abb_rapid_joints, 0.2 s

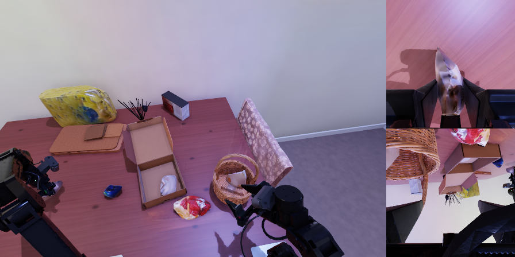R joints 17 27 36 -38 -23 0, 184 -177 204, 66 61 -44, -61 78 17, 88. L joints 39 129 109 -72 0 82, 325 587 60, -1 0 -100, -66 -75 1, 32. Camera -68 -28 801, 69 -3 -72, -7 -100 -3
T_ROB_R: MoveAbsJ [17.3,27.1,35.8,-37.6,-22.5,-0.3], vmax, fine, tool0;
T_ROB_R: g_MoveTo 87.8;
T_ROB_L: MoveAbsJ [39.3,129.0,109.1,-71.6,-0.3,81.8], vmax, fine, tool0;
T_ROB_L: g_MoveTo 32.3;

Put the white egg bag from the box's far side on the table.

T_ROB_L: MoveAbsJ [39.3,129.7,106.9,-68.6,0.0,82.6], vmax, fine, tool0;
T_ROB_L: g_MoveTo 26.2;
